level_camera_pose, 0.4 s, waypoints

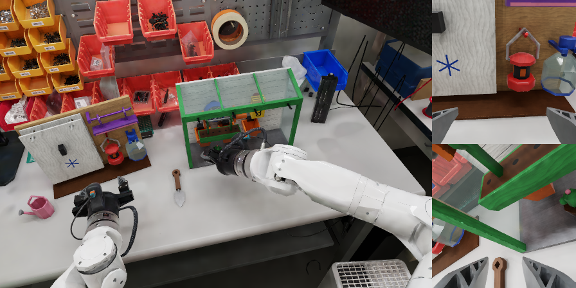R -51 675 575, -64 50 58, 70 69 18, 28. L -332 670 486, -30 30 91, 95 -1 32, 74. Camera 774, -3 73 69, 100 3 0
R487669394436550558570569518028 L417667372470530591595499532074

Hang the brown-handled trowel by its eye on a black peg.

R483670393443561555579559517029 L405668367467537587593498536072
